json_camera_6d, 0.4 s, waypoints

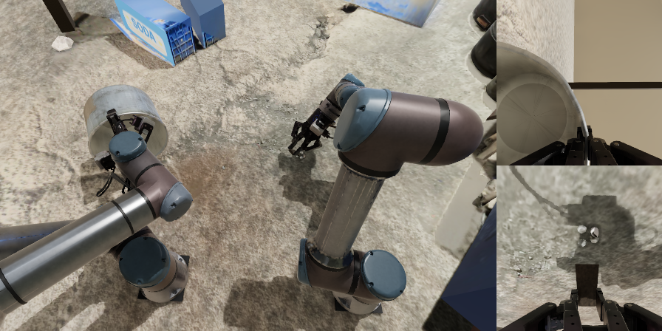R 174 -60 1056, -58 70 41, 55 71 -43, 27. L -407 -156 844, -51 -73 47, 0 -54 -84, 4. Camera 944, 1 -53 -85
{"right": {"position": [0.174, -0.060, 1.056], "rotation": [0.594, 0.020, 0.804, 0.555, 0.714, -0.428], "gripper": 0.027}, "left": {"position": [-0.407, -0.156, 0.844], "rotation": [-0.862, 0.428, -0.272, -0.002, -0.540, -0.842], "gripper": 0.004}}

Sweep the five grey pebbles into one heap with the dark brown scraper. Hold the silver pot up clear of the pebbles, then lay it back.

{"right": {"position": [0.173, -0.062, 1.054], "rotation": [0.594, 0.018, 0.805, 0.555, 0.715, -0.425], "gripper": 0.000}, "left": {"position": [-0.407, -0.156, 0.844], "rotation": [-0.862, 0.428, -0.273, -0.002, -0.540, -0.842], "gripper": 0.000}}
